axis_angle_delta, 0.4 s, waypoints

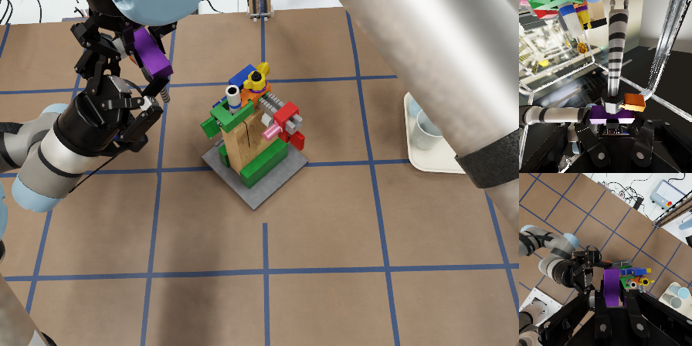R 530 136 417, 16 9 -98, 57 -82 2, 29. L 529 137 416, 38 -73 57, 81 56 18, 81. Camera 170 -22 809, 41 3 -91, -2 -100 -4

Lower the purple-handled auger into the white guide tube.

right rotation: 0.91 -0.39 -0.13 0.1; gripper: 0.0
left gripper: 8.8
